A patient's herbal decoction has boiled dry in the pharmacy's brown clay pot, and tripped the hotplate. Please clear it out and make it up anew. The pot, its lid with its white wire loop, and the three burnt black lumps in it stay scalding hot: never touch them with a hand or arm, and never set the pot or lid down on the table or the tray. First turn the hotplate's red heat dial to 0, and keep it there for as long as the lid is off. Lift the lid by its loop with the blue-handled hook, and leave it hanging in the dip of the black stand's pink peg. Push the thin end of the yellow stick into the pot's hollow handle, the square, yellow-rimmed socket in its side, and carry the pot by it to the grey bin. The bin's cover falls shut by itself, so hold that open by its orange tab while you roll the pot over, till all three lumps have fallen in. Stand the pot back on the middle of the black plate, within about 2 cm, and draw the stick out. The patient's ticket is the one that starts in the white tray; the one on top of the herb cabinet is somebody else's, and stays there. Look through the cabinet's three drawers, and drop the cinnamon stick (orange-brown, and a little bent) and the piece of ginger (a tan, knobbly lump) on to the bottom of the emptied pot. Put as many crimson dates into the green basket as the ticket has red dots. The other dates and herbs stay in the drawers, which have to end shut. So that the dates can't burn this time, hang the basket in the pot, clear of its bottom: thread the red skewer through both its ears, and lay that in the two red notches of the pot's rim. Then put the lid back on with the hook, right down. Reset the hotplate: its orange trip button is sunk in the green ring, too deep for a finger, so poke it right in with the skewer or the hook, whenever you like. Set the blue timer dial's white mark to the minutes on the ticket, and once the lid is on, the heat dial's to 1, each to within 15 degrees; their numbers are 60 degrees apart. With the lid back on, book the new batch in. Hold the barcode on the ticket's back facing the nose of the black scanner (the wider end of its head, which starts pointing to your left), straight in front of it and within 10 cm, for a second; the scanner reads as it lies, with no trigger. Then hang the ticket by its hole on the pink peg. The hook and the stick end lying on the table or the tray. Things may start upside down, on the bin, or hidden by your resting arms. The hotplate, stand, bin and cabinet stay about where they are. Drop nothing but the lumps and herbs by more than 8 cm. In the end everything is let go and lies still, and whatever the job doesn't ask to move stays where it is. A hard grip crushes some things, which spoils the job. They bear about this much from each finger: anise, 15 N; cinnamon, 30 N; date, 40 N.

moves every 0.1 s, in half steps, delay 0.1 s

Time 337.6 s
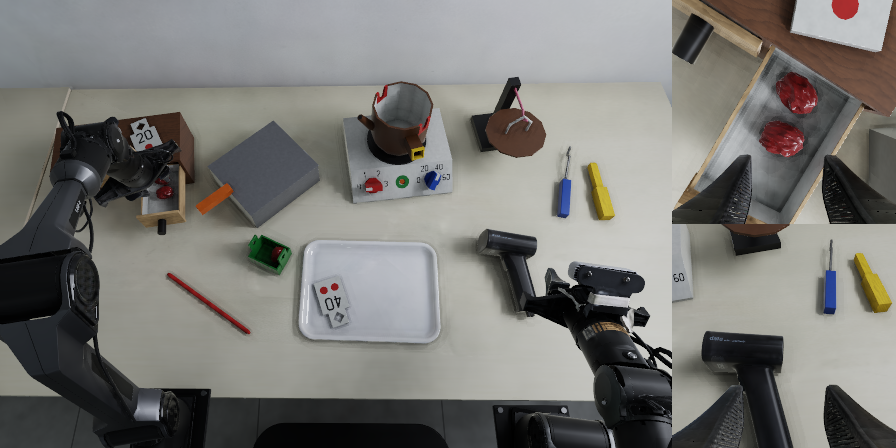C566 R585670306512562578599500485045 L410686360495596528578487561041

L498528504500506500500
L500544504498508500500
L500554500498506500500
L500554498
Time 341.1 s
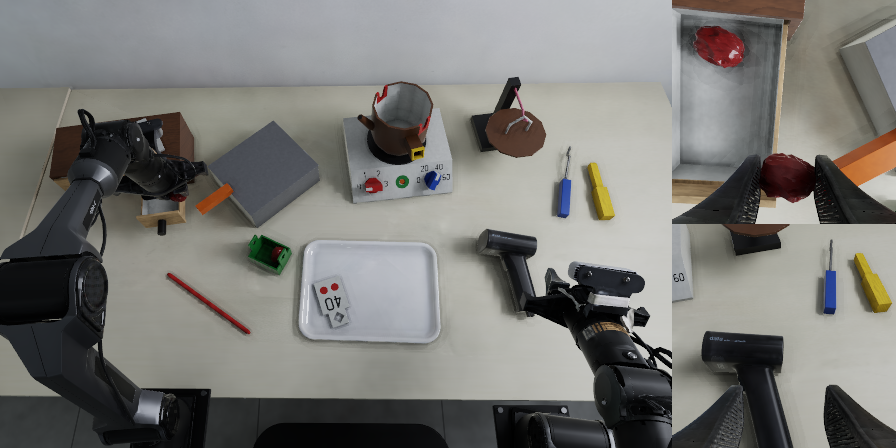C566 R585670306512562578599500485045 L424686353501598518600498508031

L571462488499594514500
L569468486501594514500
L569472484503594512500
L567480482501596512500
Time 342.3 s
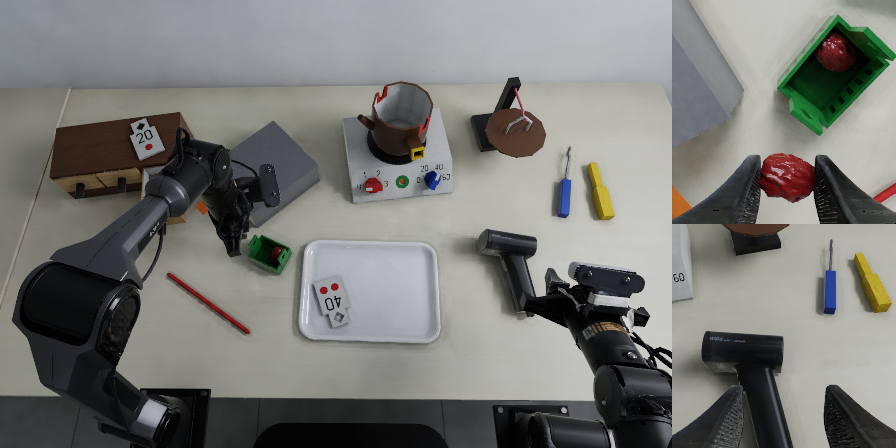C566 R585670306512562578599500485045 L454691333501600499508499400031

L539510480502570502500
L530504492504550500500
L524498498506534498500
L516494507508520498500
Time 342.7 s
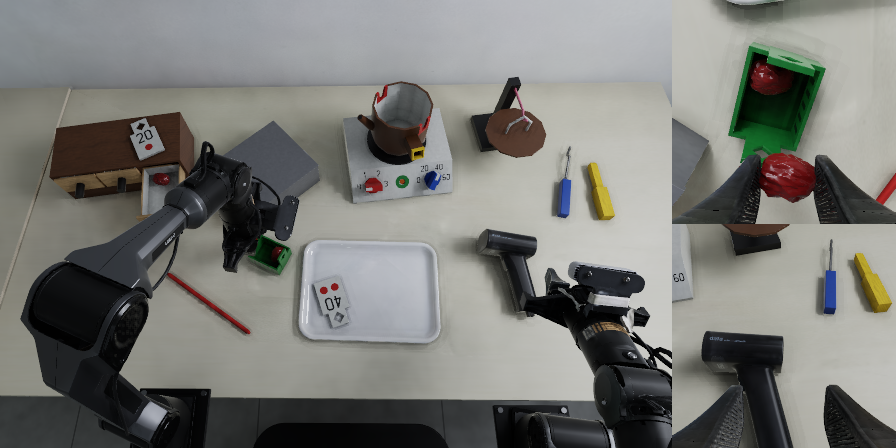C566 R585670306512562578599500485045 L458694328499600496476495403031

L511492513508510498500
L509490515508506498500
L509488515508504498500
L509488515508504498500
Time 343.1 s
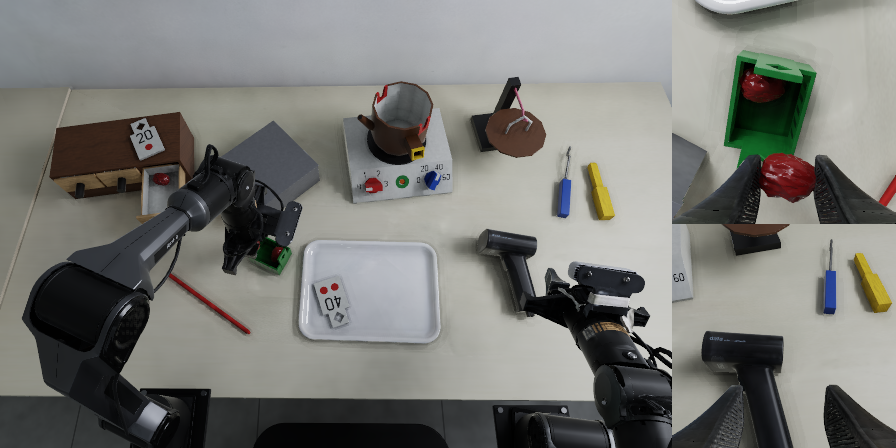C566 R585670306512562578599500485045 L458694328499600496474496404031

L509488515508504498500
L509488515508502496500
L507488514506502498500
L505490510
L504494506
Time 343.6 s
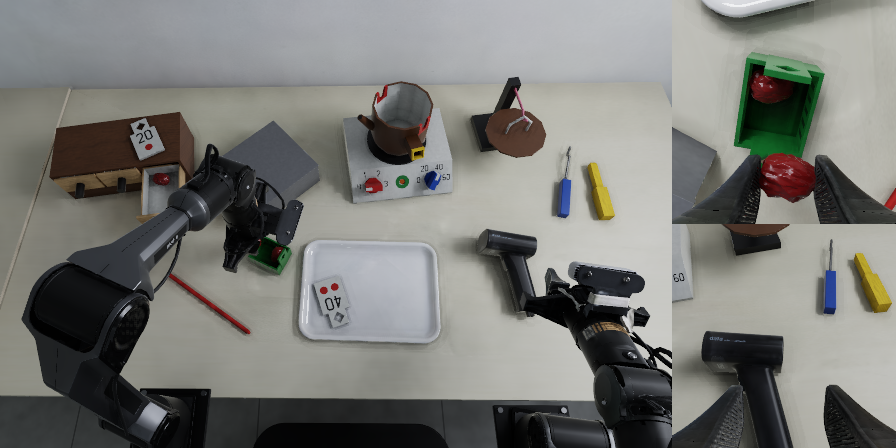C566 R585670306512562578599500485045 L459693330500600498473498404031

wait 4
L500504500
L500510502
L502524502
L504538502500500498500
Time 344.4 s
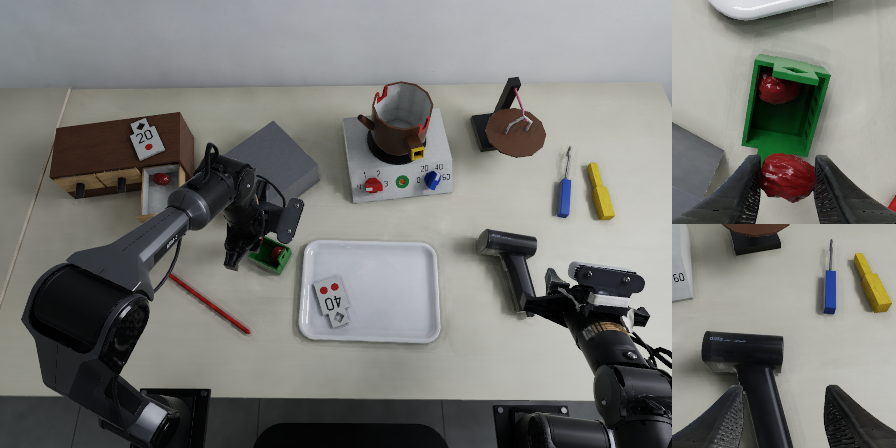C566 R585670306512562578599500485045 L460693331500600500473500404031

L504548500
L500554494
L499550492
L499546490
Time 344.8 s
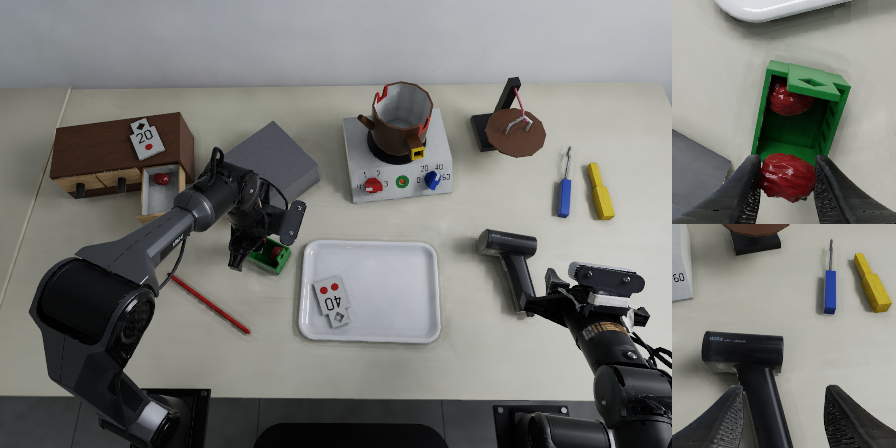C566 R585670306512562578599500485045 L460699332501600502472502404031

L499536490
L497530488
L497522488496500500514
L497520488494500500509
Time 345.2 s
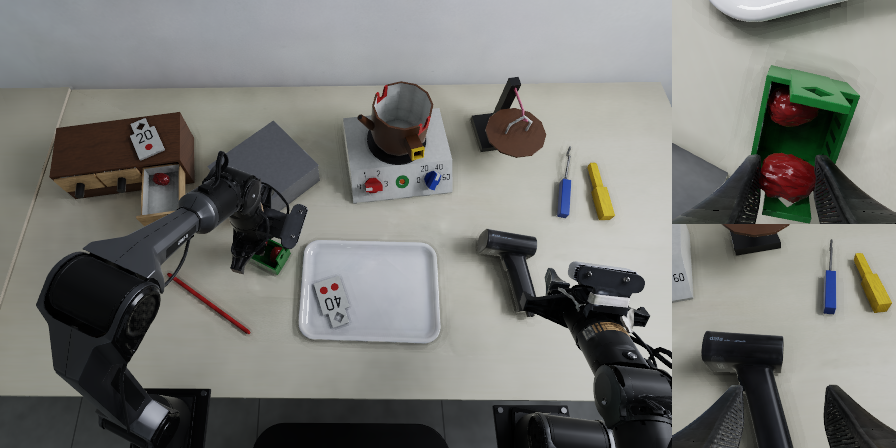C566 R585670306512562578599500485045 L460701332501600502472502404036

L499516488
L499516488
L497516488
L499516488
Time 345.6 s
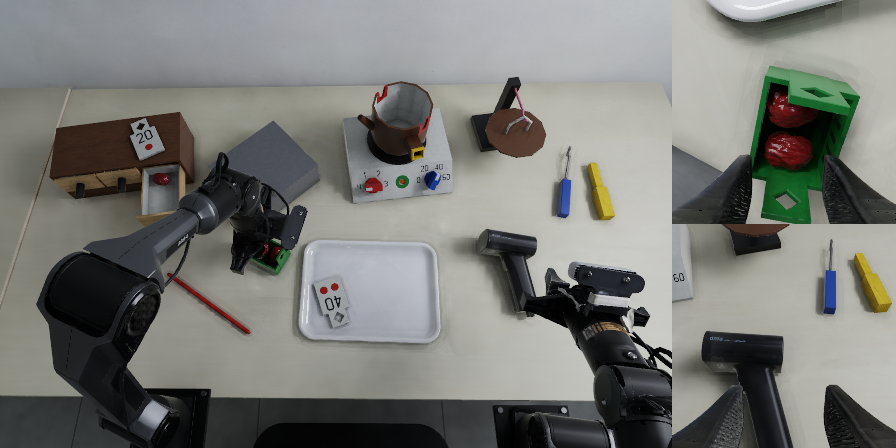C566 R585670306512562578599500485045 L460702332501600502471502404041

L499512490
L500508494
L498504496
hold
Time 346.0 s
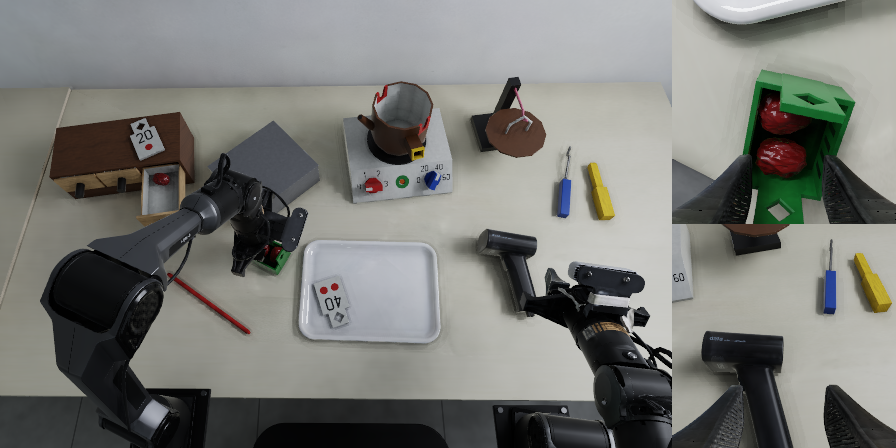C566 R585670306512562578599500485045 L460703331501600500472500404041

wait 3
L500490500
L500482500
L498456504502498500500
L496432506504494500500
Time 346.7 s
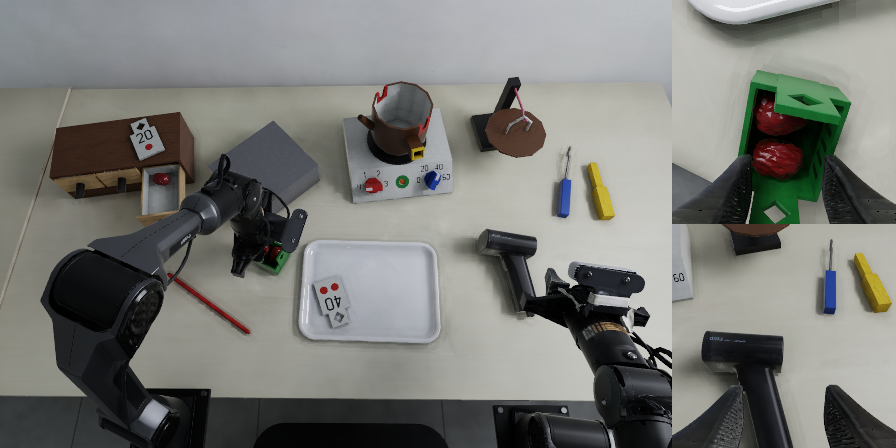C566 R585670306512562578599500485045 L460701330501600499472499404041

L477422517510468495500
L457428525514444493500
L438448530517422489500
L432460530519414487500
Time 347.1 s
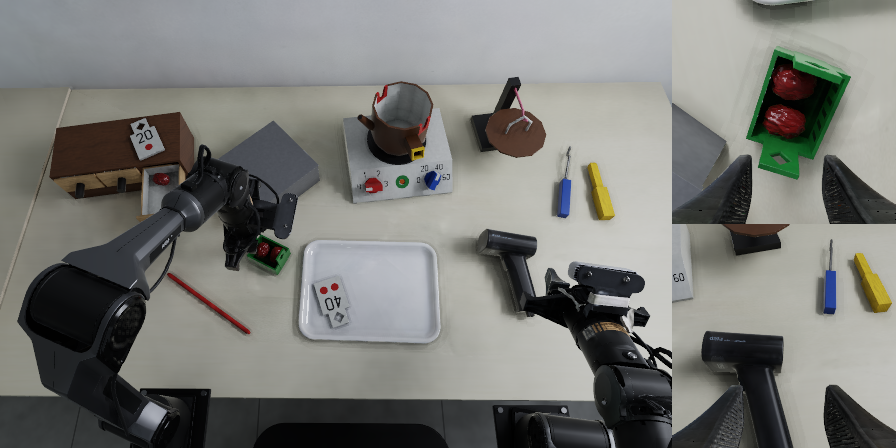C566 R585670306512562578599500485045 L453692333503600505500505400041

L428472527519410485500
L428474527519410485500
L427474525521408483500
L427472523521410483500
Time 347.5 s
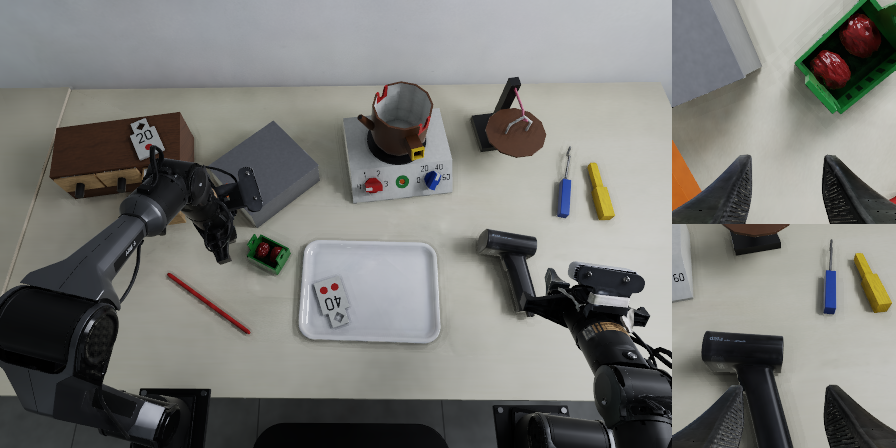C566 R585670306512562578599500485045 L443690336505599514542511410041

L425472519523410481500
L425472517523410481500
L423470513523410479500
L423470511523410479500
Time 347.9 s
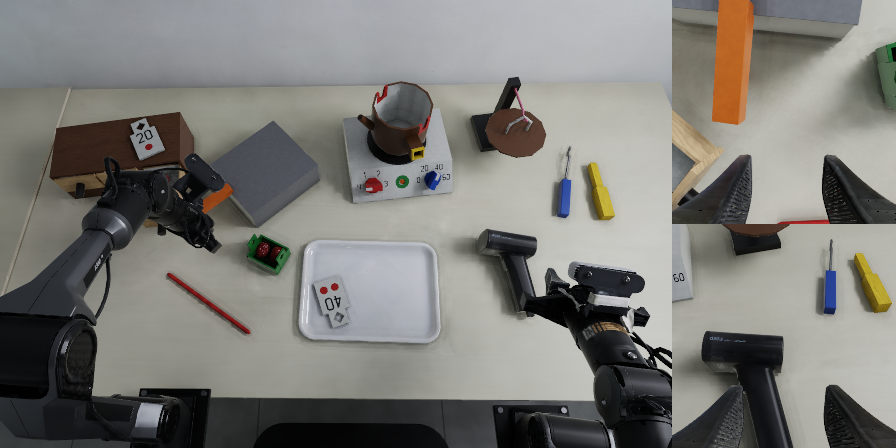C566 R585670306512562578599500485045 L430687338503596527584512447041

L422476507525410476500
L422484503527410476500
L422522501527414478500
L424556503527418478500
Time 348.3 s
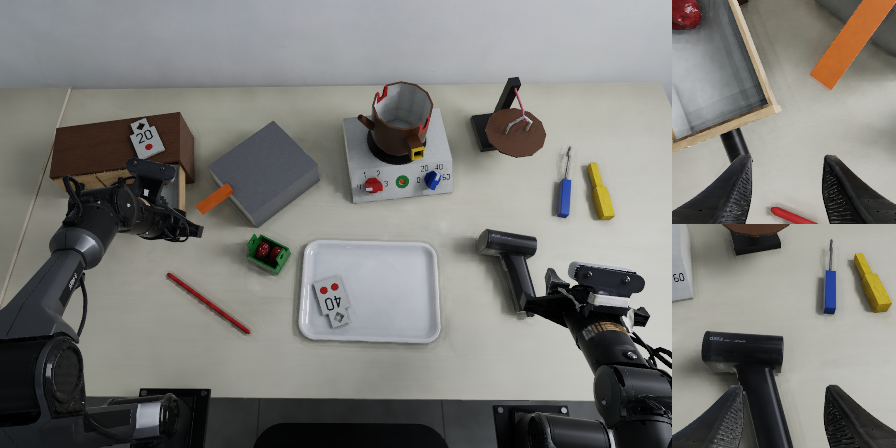C566 R585670306512562578599500485045 L419687337499593537599506488041

L445566517521444487500
L464564534516466493500
L479538553510486497500
L484516561508492499500
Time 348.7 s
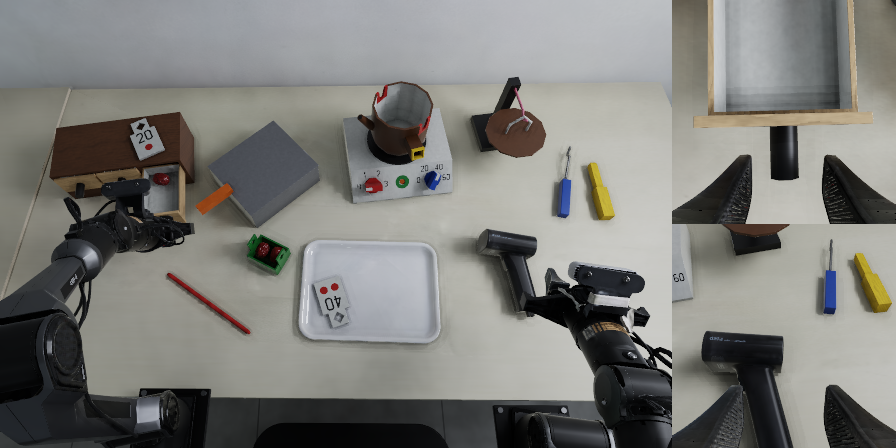C566 R585670306512562578599500485045 L412699341495591542599500512041

L483496581506496500500
L480488597508496499500
L480486603506498502500
L482486603506498502500
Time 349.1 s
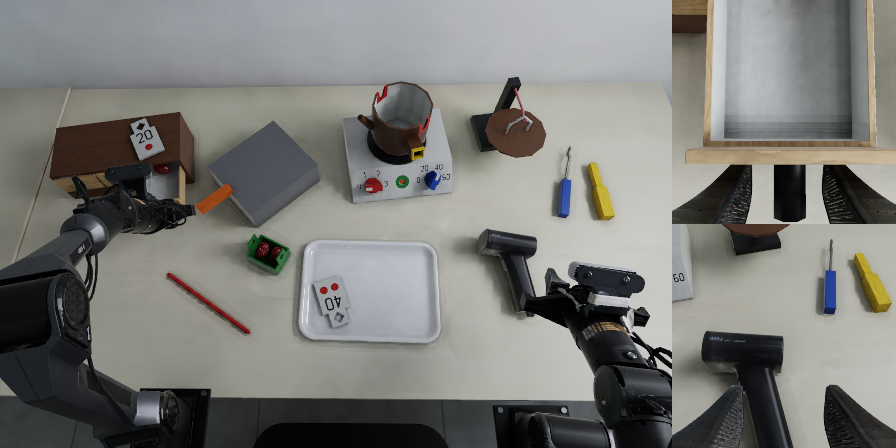C566 R585670306512562578599500485045 L410700355495590544599499513041

L484486593
L485486585
L490488565
L493488547
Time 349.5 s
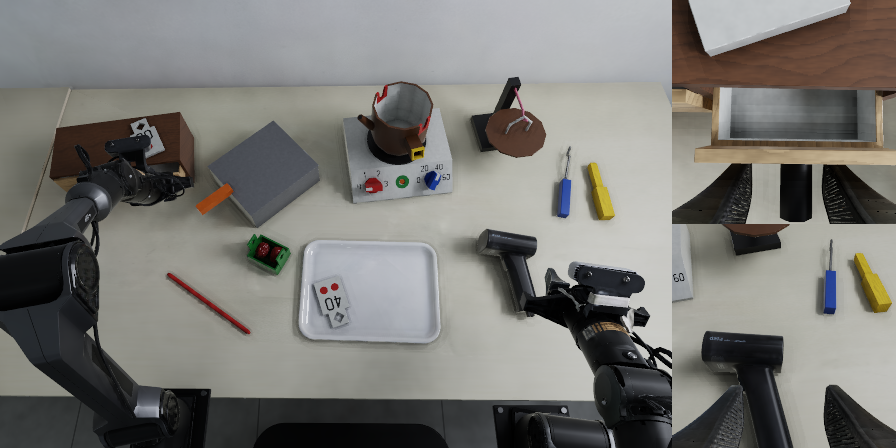C566 R585670306512562578599500485045 L408700366495590544599499514041

L494488530
L495488522
L497488516
L497488512
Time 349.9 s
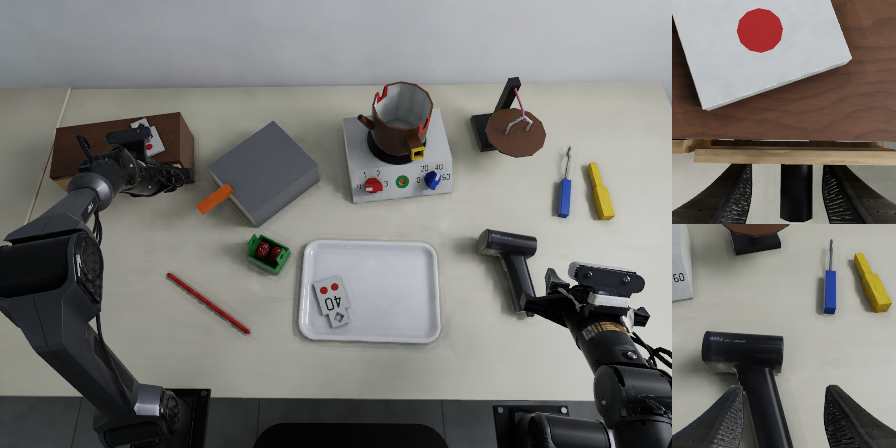C566 R585670306512562578599500485045 L408700368495590544599499514041

L497488512
L497488512
L497488512
L499490510
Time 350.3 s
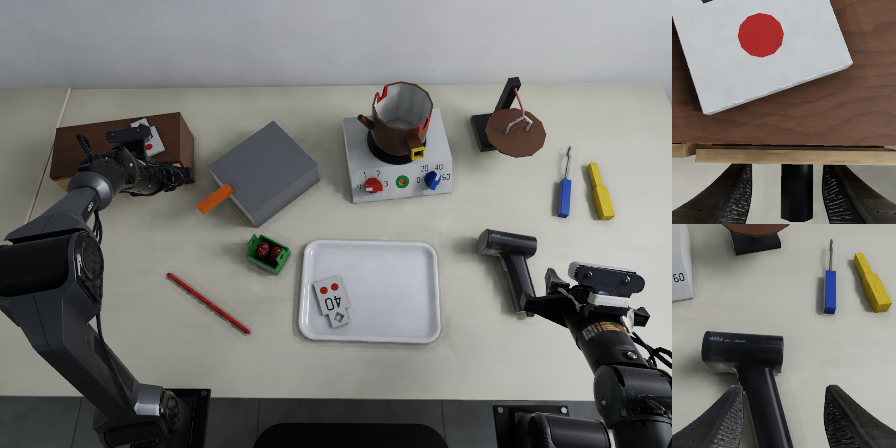C566 R585670306512562578599500485045 L407700369495590544599499514041

L499492508
L500494506
L500494506
L500494506
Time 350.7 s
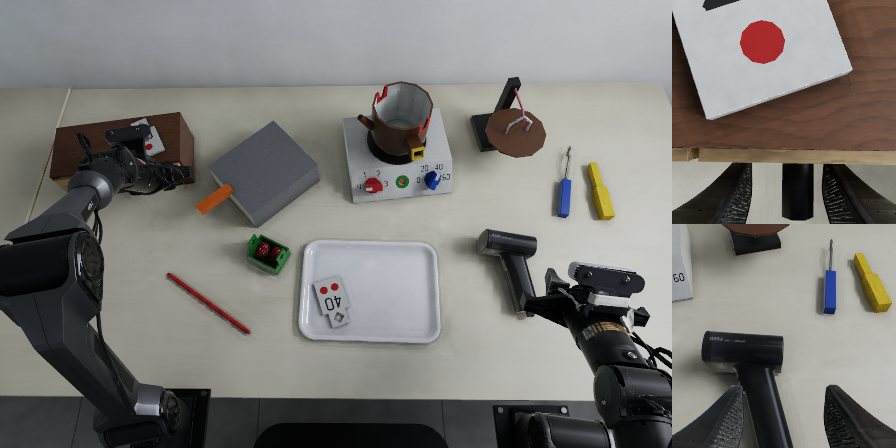C566 R585670306512562578599500485045 L407700369494590544599500514041

L500494506
L500494506
L500494504
L500488500
L500480496
L501458486
L500436474
L465436458506502500500
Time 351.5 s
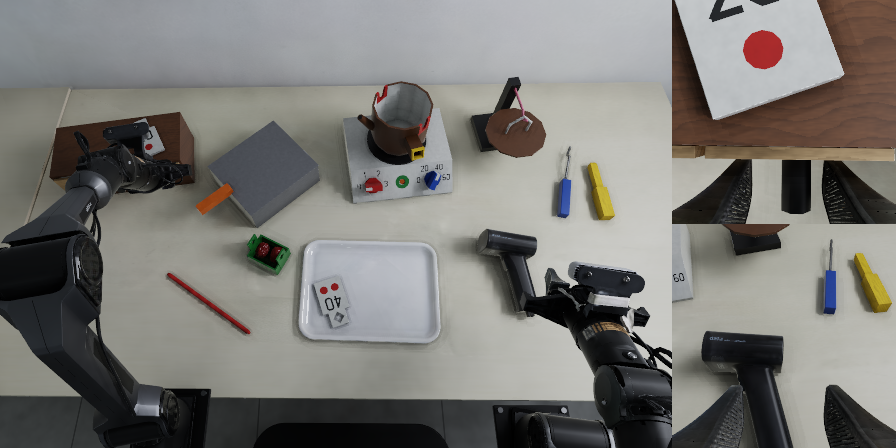C566 R585670306512562578599500485045 L407694369494588546599499514041

L430450444508504499500
L408480440508504501500
L406498444508504503500
L431506458506502504500
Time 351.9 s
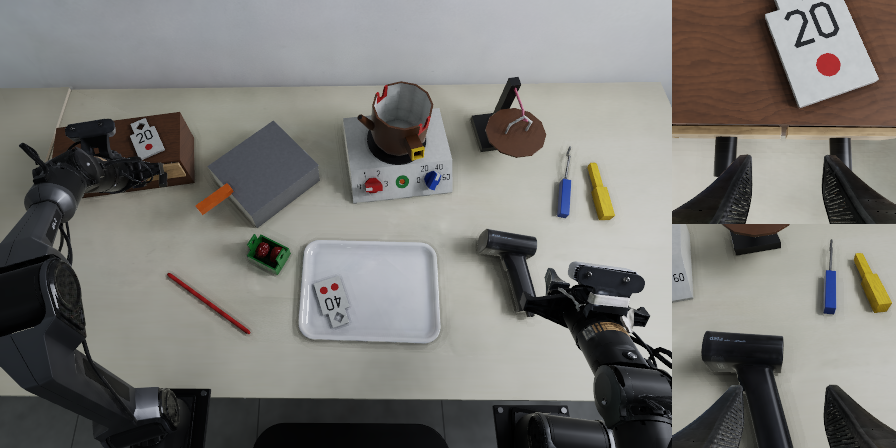C566 R585670306512562578599500485045 L395686363493584554599499513040

L454508467504502504500
L478508475
L495510478
L501512480
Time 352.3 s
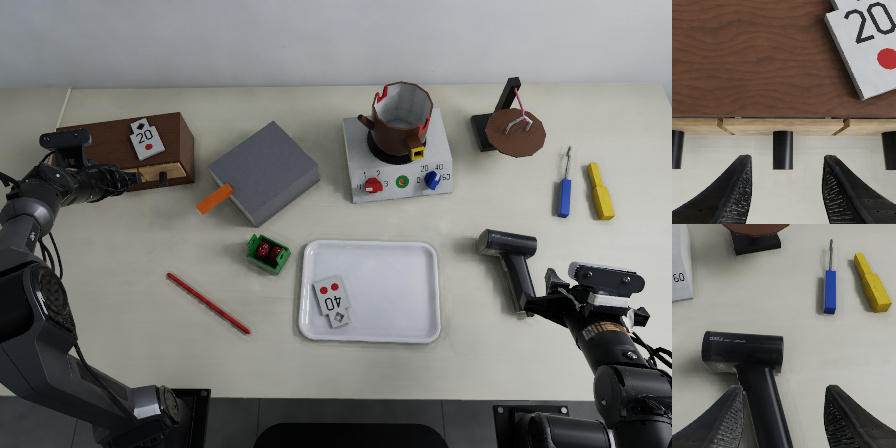C566 R585670306512562578599500485045 L389685361492582557599501513040

L503512482
L503512482494500496500
L503512482494500496500
L503510484
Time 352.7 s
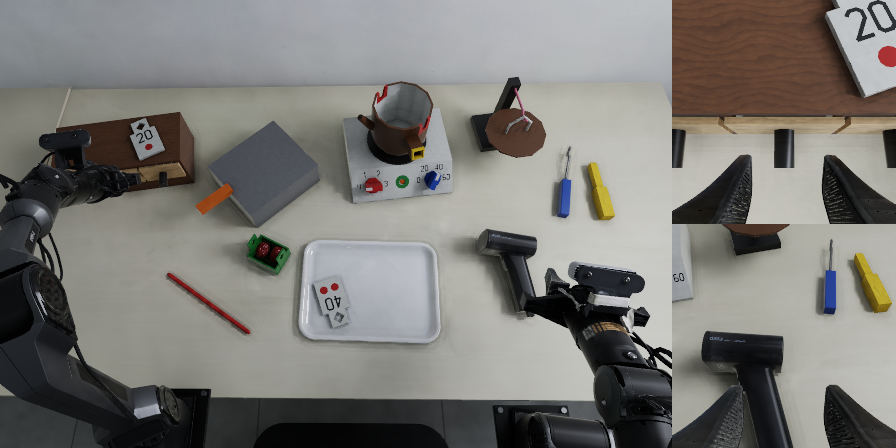C566 R585670306512562578599500485045 L389686360492582556599501513040

L505508488
L503506492
L504504496
hold
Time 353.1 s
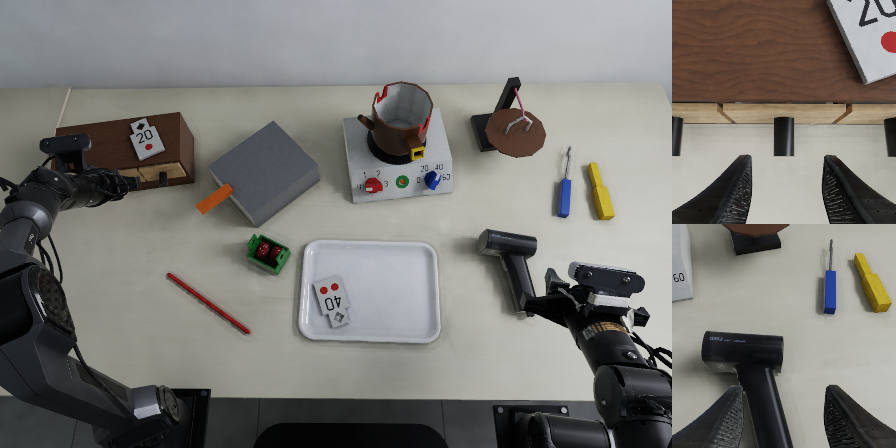C566 R585670306512562578599500485045 L389687359493583555599500513040

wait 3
L498506504
L499514508
L495532520
L492550531
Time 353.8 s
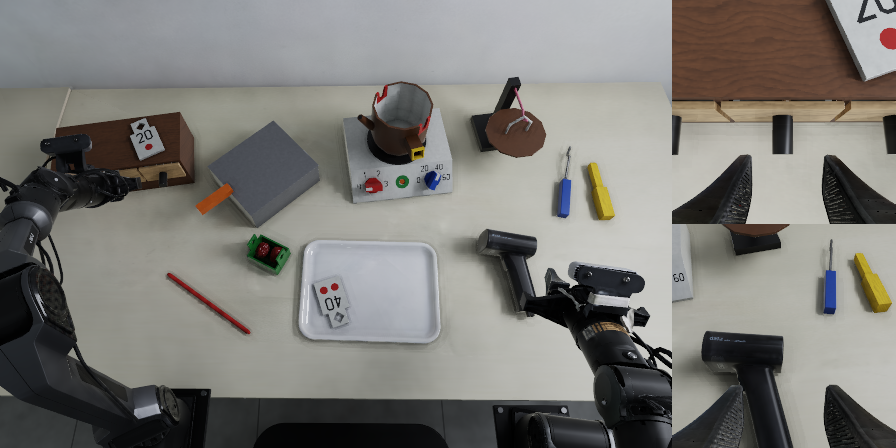C566 R585670306512562578599500485045 L389689360493584554599500512040

L490558537
L488552539
L490534535
L494522528
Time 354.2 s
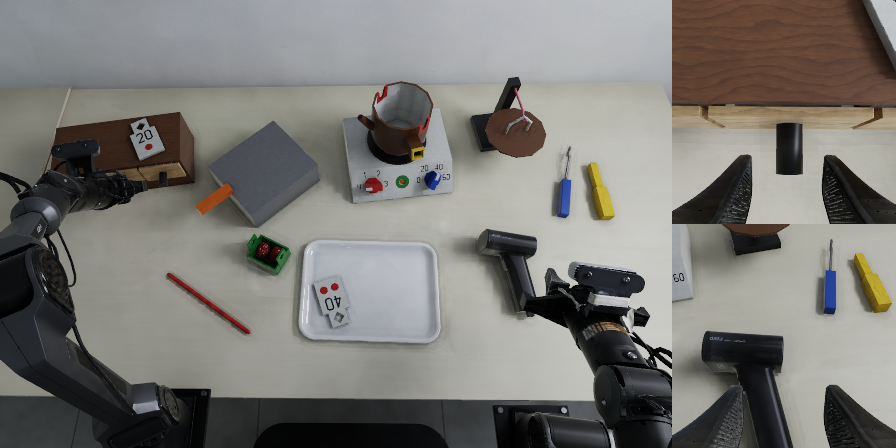C566 R585670306512562578599500485045 L388697363494584554599499513040

L497512522504498502495
L499506516504498502495
L499502514502498502492
L499504512502500502492
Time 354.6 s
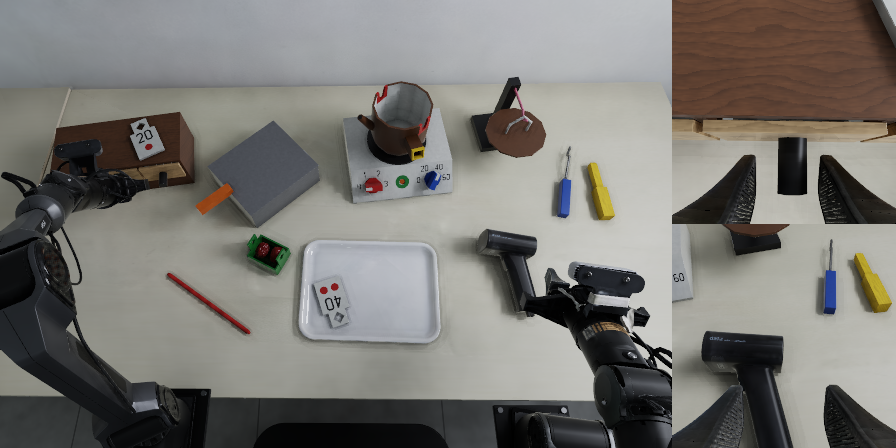C566 R585670306512562578599500485045 L387698364493584555599499514034

L499504510502500502492
L499504510502500502492
L499502510502500502492
L501500508500500502492
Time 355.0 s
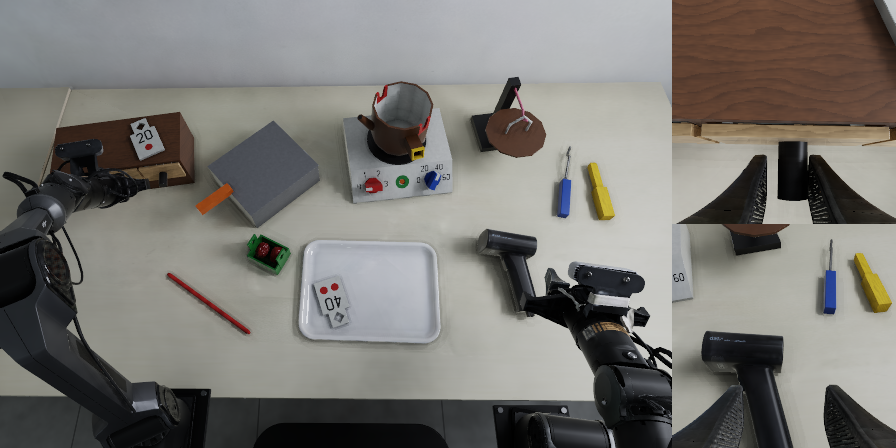C566 R585670306512562578599500485045 L387698365493583555599500514021

L500500504500500502492
L500500500500500500492
L498500498500500500493
L496500498500500500495
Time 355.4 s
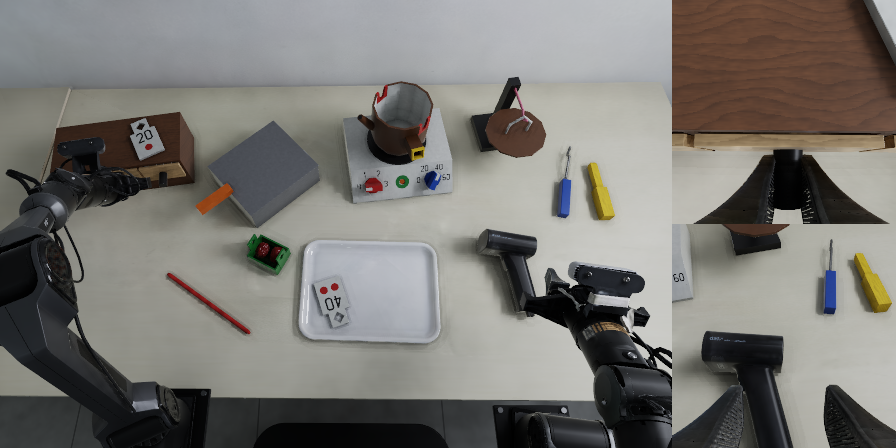C566 R585670306512562578599500485045 L388698366492583555599500513015

L498500498500500500495
L499500492500500500506
L501500486
L506502464
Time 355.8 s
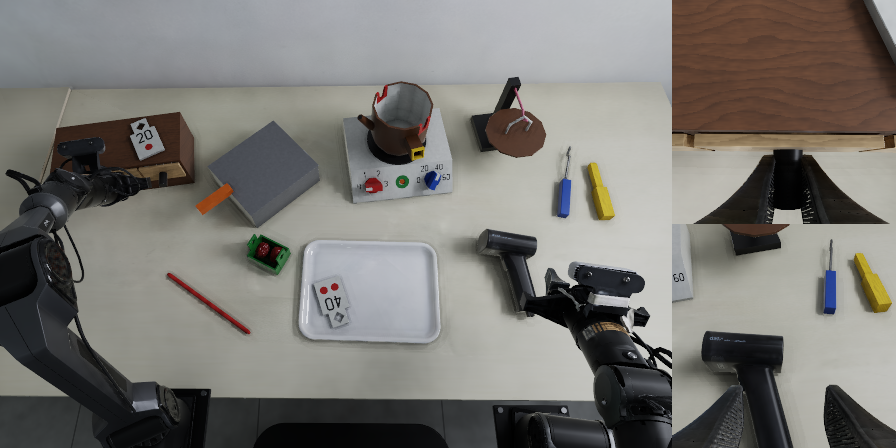C566 R585670306512562578599500485045 L388698366493583555599500513015

L508502443
L511502423
L513502413
L514502409
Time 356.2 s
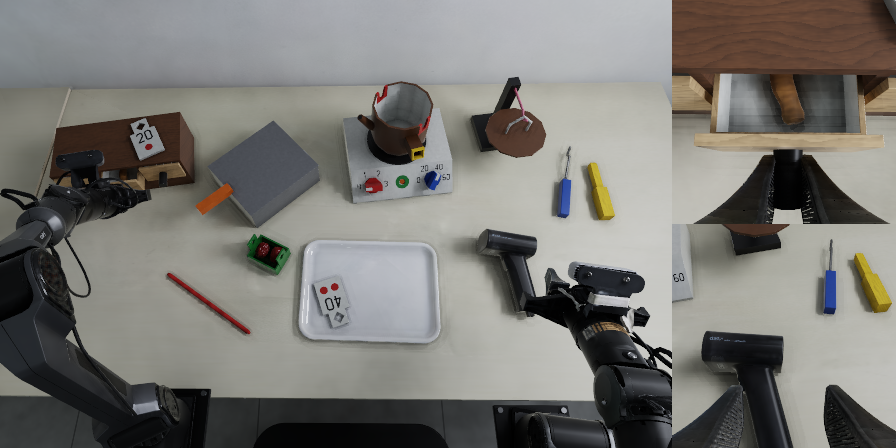C566 R585670306512562578599500485045 L389698356492583556599500513015

L514502409
L513502421
L512502433
L509500451
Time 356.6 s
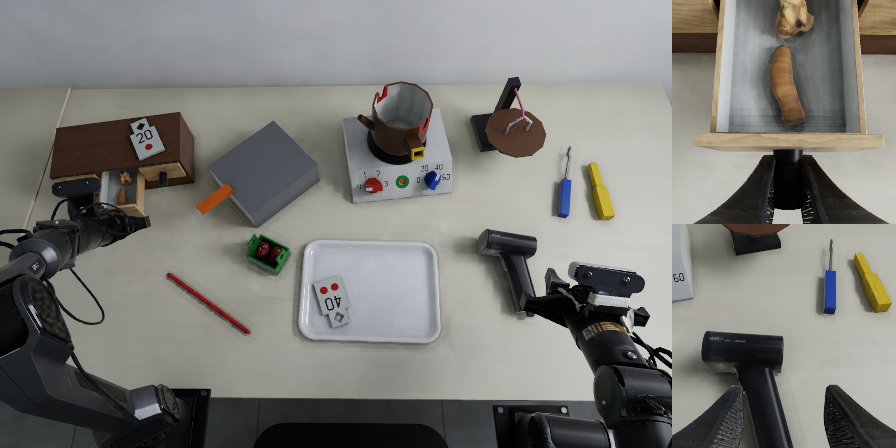C566 R585670306512562578599500485045 L391698343492583556599500513015

L508500463
L505500478
L503500486
L503500490
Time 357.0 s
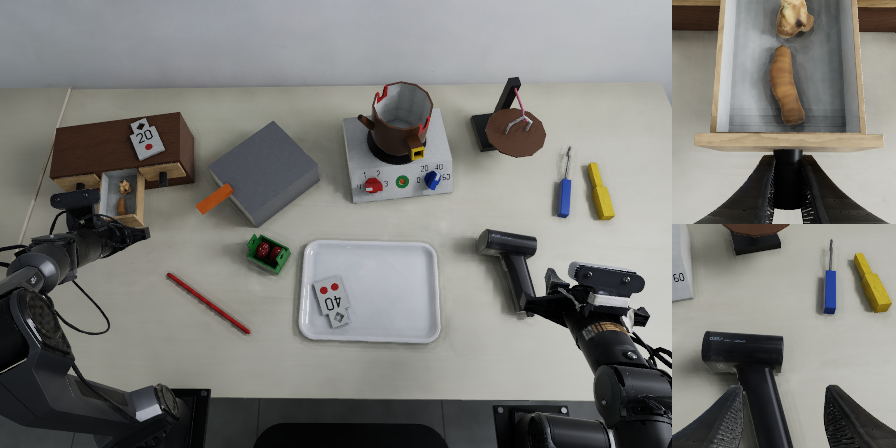C566 R585670306512562578599500485045 L391698340492583556599501513015

L503500490
L503500490
L503500490
L504500494
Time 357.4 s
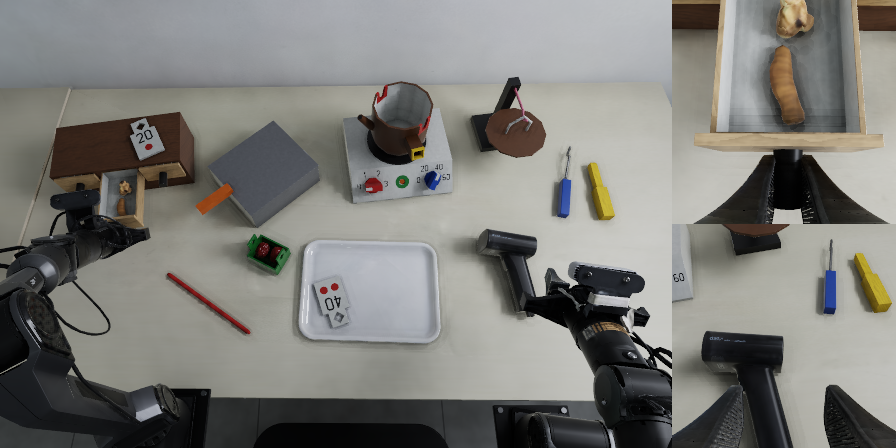C566 R585670306512562578599500485045 L391698339492583556599501513015

L502500496
hold
hold
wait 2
L500494498498500500521
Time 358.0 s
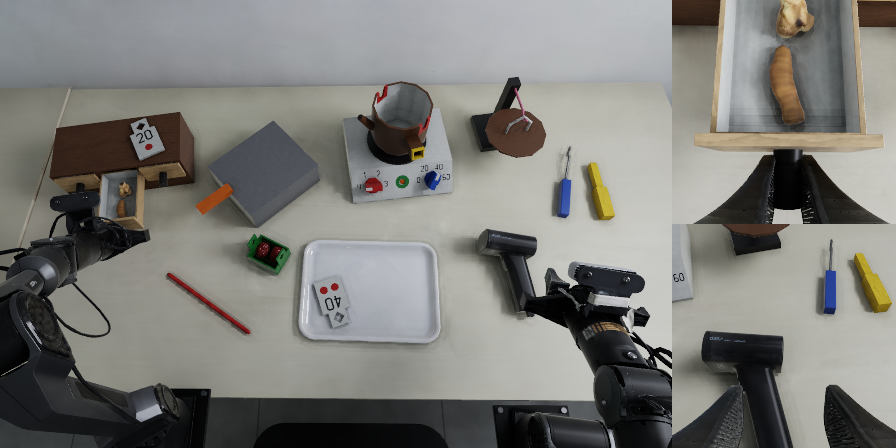C566 R585670306512562578599500485045 L391698339492583556599501513019

L500486496498500500521
L503470492500500498513
L508454494
L515432513497502490493
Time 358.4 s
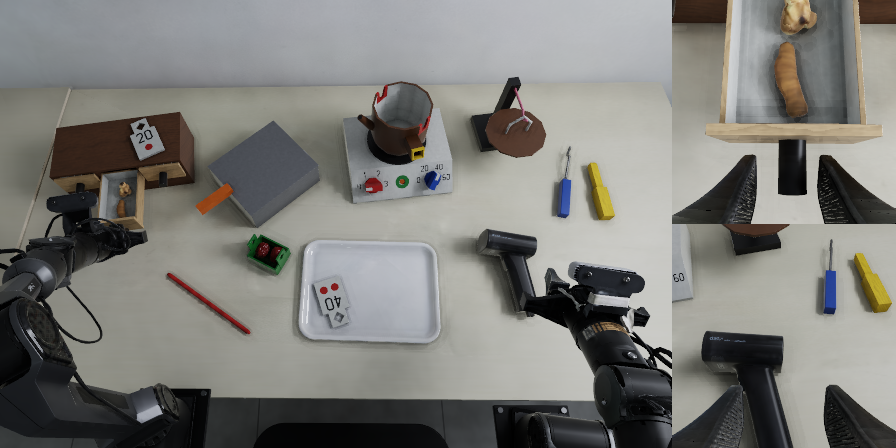C566 R585670306512562578599500485045 L392693337493583555599500514034

L520416533493504484495
L511424549477494483495
L503440554465486486500
L489488551457474493500
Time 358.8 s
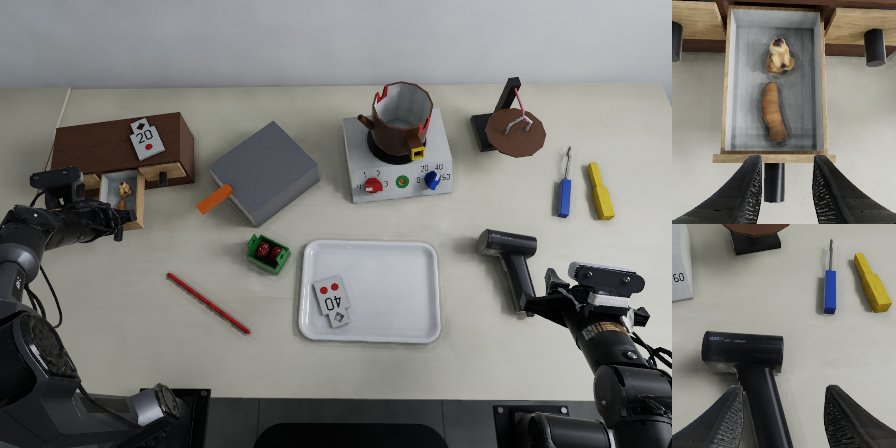C566 R585670306512562578599500485045 L392682344498588548599494515029

L479528543456468501500
L482542531466472504500
L485538523476480505500
L493520516488490505500
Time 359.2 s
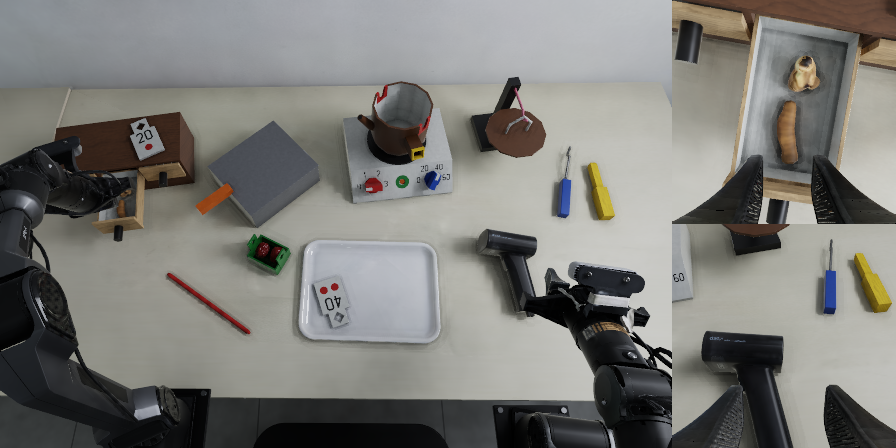C566 R585670306512562578599500485045 L389686349492596528595499531029

L499510512494496502500
L503504510
L505502510
L507502510
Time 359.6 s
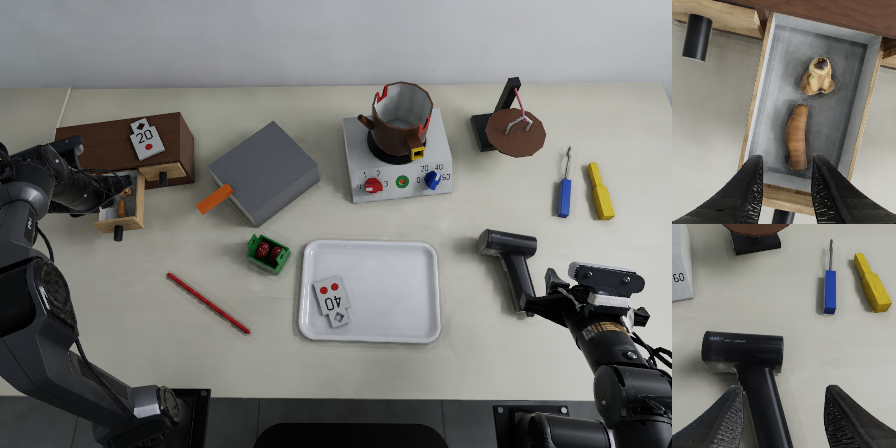C566 R585670306512562578599500485045 L388687349490596526594500533029

L507502510
L504502508
L502502506
hold
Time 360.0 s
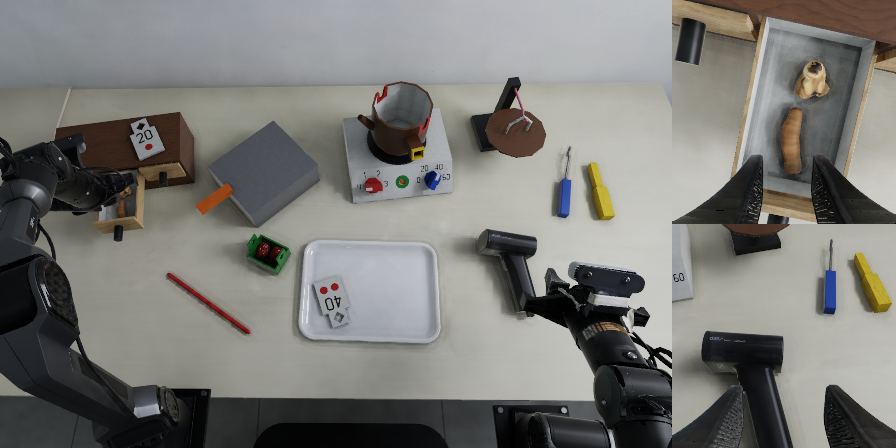C566 R585670306512562578599500485045 L389687350490596526595501533029

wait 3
L500506500
L500512502
L500526502
L500540504504500500500
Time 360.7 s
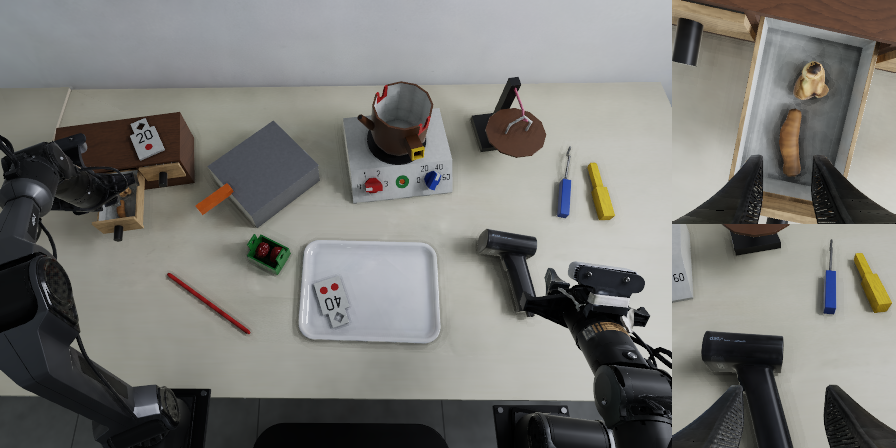C566 R585670306512562578599500485045 L389688351491596525595501532029

L500548506
L500552504
L500544504
L500538504
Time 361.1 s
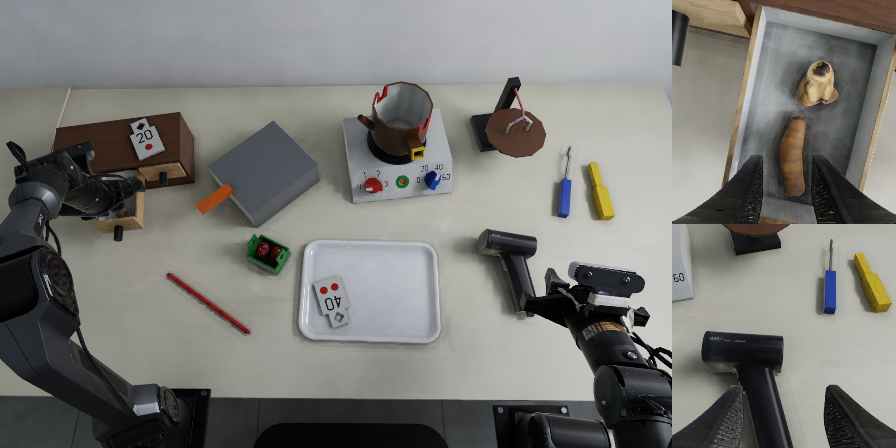C566 R585670306512562578599500485045 L388696351490596526594501533029

L500526504
L502520502
L502512500502502500495
L504508500502502500495
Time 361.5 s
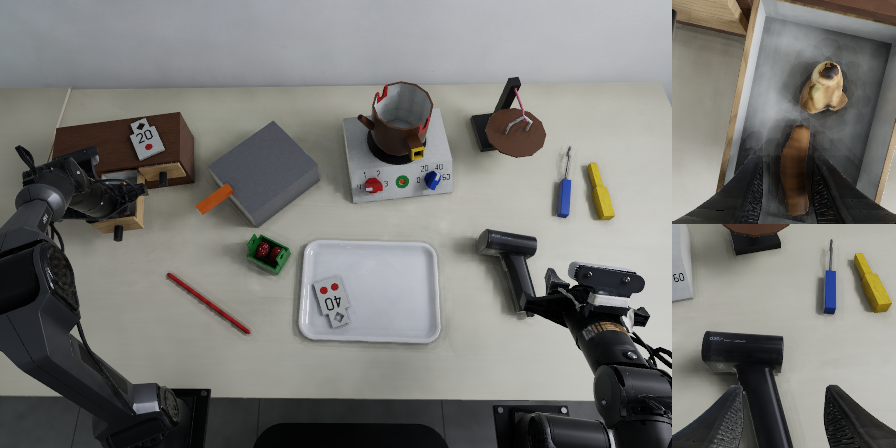C566 R585670306512562578599500485045 L388699351490596526594501533027

L504506500502502500495
L504506500502500500495
L504506500500500500495
L502506498500500500495
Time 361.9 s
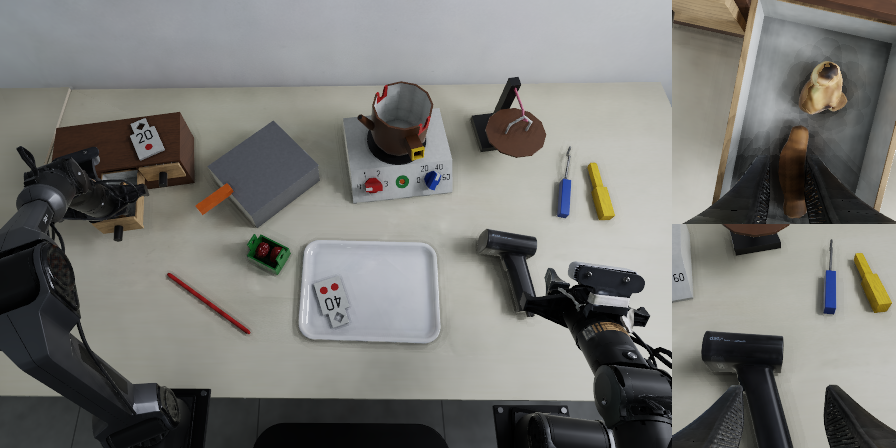C566 R585670306512562578599500485045 L388699352490596527595501532019

L502504498500500500495
L500502498500500500495
L500502498500500500495
L500502498500500500495
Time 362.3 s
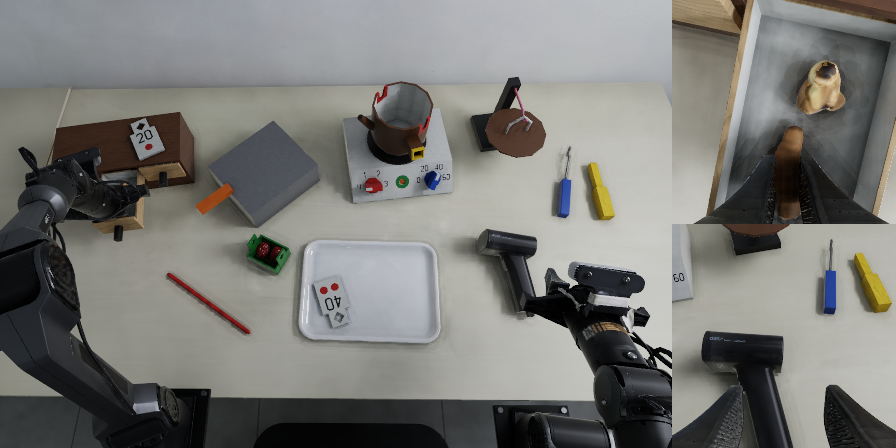C566 R585670306512562578599500485045 L388699352490596527595501532015

L500502498500500498495
L500502498500500498507
hold
hold
